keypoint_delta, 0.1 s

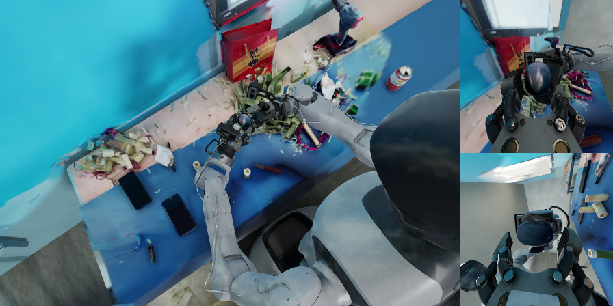R 52 924 421, -88 -19 -44, -11 97 -22, 95. L 51 924 423, 46 -10 88, 89 0 -46, 52. Camera 1140, 0 95 31, 100 0 0

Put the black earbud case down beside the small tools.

R496499498497540491505460509 L500500500463500519536500481
